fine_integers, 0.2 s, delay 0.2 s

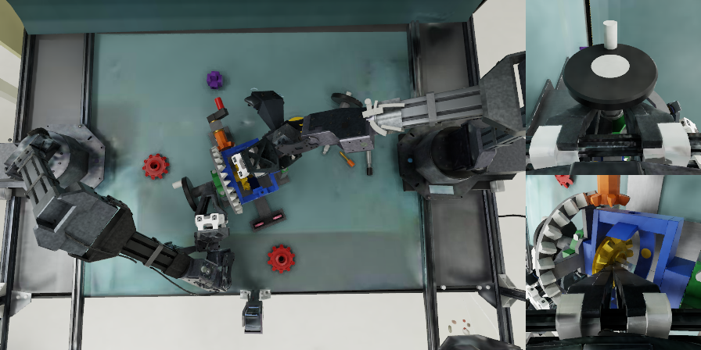R -37 10 117, -17 57 -80, 32 -74 -59, 0. L -73 97 91, 99 10 2, -2 1 100, 21. Camera -161 -10 797, 16 -2 -99, -2 -100 2
-3720,997,11673,-24576,-4796,830,0,-7304,9665,9120,11389,12715,12824,2115

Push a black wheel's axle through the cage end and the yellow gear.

-4005,1647,11662,-24582,-4840,841,0,-7450,9486,8916,11456,12560,12742,1672
